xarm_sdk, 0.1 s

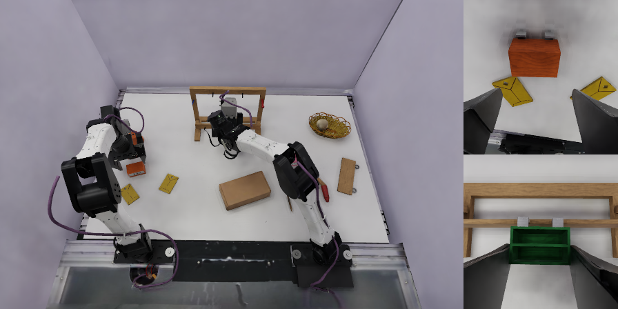R 482 29 90, 83 -2 -56, -2 -100 0, 64. L 315 394 85, 16 5 -99, 32 -95 0, 86. Camera -149 10 974, 50 0 -87, 1 -100 1
right.set_servo_cartesian([481.9, 29.0, 90.1, 179.7, -55.9, -0.9])
right.set_gripper_position(596)
left.set_servo_cartesian([315.0, 394.3, 85.4, 179.9, -9.7, 18.6])
left.set_gripper_position(807)

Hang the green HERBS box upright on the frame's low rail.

right.set_servo_cartesian([485.1, 28.9, 83.4, 179.7, -55.8, -0.9])
right.set_gripper_position(468)
left.set_servo_cartesian([314.9, 394.3, 85.4, 179.9, -9.6, 18.6])
left.set_gripper_position(818)
